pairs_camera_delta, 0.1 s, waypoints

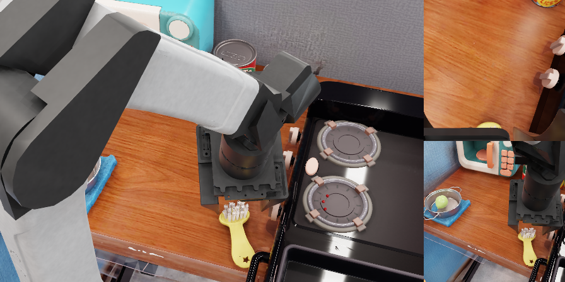R 38 88 771, -3 30 95, 100 -6 5, 56. Camera 659, 0 -67 -74

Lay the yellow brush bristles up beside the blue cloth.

position x=-8 y=+14 z=+3 rotation rx=-0.5 ry=-0.7 rz=+0.7 grip=-1
